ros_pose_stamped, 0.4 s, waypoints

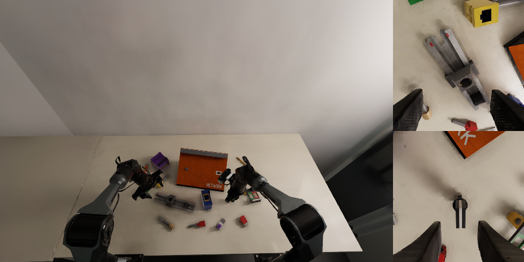R 286 -177 86, 0 0 -100, 70 -71 0, 37. L 294 210 120, -1 -33 -94, 70 -67 23, 67. Camera -52 34 926, 67 -2 -74, -1 -100 2
right_pose: {position: {x: 0.2857, y: -0.1767, z: 0.0861}, orientation: {x: -0.925, y: -0.379, z: 0.000, w: 0.002}}
right_gripper: {position: 0.0367}
left_pose: {position: {x: 0.2936, y: 0.2103, z: 0.1198}, orientation: {x: 0.912, y: 0.373, z: -0.069, w: 0.155}}
left_gripper: {position: 0.0667}

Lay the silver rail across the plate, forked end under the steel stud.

right_pose: {position: {x: 0.2848, y: -0.1768, z: 0.0805}, orientation: {x: -0.924, y: -0.383, z: -0.003, w: 0.004}}
right_gripper: {position: 0.0358}
left_pose: {position: {x: 0.2960, y: 0.1997, z: 0.0538}, orientation: {x: 0.775, y: 0.575, z: -0.207, w: 0.163}}
left_gripper: {position: 0.0661}
